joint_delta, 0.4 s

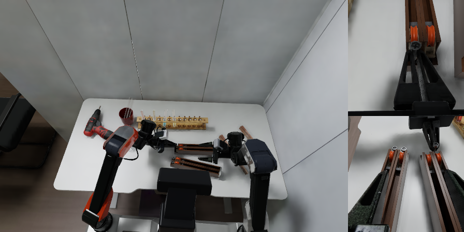R joints 6 122 -41 -39 74 -46, 329 -109 113, 4 97 -24, 100 -4 1, 64. L joints -21 137 -64 -30 -58 43, 384 28 50, 4 -93 -37, -100 -5 0, 4. Camera -92 4 1042, 56 3 -83, 8 -100 1

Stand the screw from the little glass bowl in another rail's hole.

R500500500500500500501 L502508501488497503496
